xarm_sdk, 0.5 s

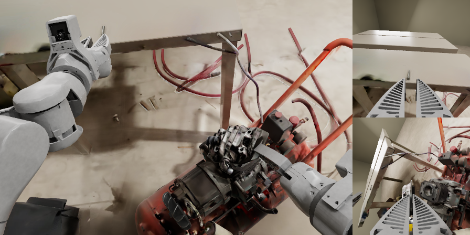R 633 73 765, 64 55 -54, -19 -57 -80, 4. L 804 478 864, 84 26 -47, 31 -95 3, 27. Camera 363 142 1353, 47 19 -86, 21 -97 -10
right.set_servo_cartesian([633.4, 73.5, 764.9, -124.0, -14.8, -39.6])
right.set_gripper_position(26)
left.set_servo_cartesian([804.2, 478.4, 864.0, 176.6, -61.9, 21.0])
left.set_gripper_position(191)

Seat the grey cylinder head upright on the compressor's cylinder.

right.set_servo_cartesian([627.6, 76.1, 720.0, -101.2, -6.0, -67.2])
right.set_gripper_position(0)
left.set_servo_cartesian([841.1, 497.3, 841.0, 179.8, -62.2, 17.8])
left.set_gripper_position(198)
